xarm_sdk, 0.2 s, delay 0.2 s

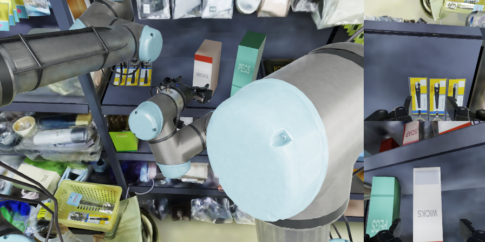R 517 -43 434, 86 -38 -34, 41 91 0, 88. L 640 165 418, 31 0 -95, -1 100 0, 55. Camera -112 -6 958, 67 0 -75, 0 -100 0
right.set_servo_cartesian([517.0, -42.7, 434.0, 179.3, 70.0, 155.3])
right.set_gripper_position(849)
left.set_servo_cartesian([640.2, 164.8, 418.3, -179.9, 18.1, -179.3])
left.set_gripper_position(536)

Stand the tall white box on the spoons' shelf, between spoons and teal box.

finish()
